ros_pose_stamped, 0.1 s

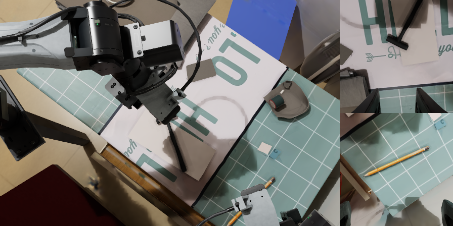R 325 -215 164, 20 14 -97, 96 -23 16, 88. L 303 119 163, 9 -25 -96, -98 -22 -3, 35. Camera 253 -23 822, 9 13 -99, 81 -59 0
right_pose: {position: {x: 0.3252, y: -0.2146, z: 0.1645}, orientation: {x: 0.776, y: 0.619, z: 0.122, w: 0.005}}
right_gripper: {position: 0.0882}
left_pose: {position: {x: 0.3032, y: 0.1194, z: 0.1629}, orientation: {x: 0.772, y: -0.622, z: 0.113, w: 0.070}}
left_gripper: {position: 0.0354}

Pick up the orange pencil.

right_pose: {position: {x: 0.3327, y: -0.2095, z: 0.1415}, orientation: {x: 0.694, y: 0.714, z: 0.096, w: -0.001}}
right_gripper: {position: 0.0869}
left_pose: {position: {x: 0.3062, y: 0.0866, z: 0.1318}, orientation: {x: 0.693, y: -0.708, z: 0.103, w: 0.090}}
left_gripper: {position: 0.0349}
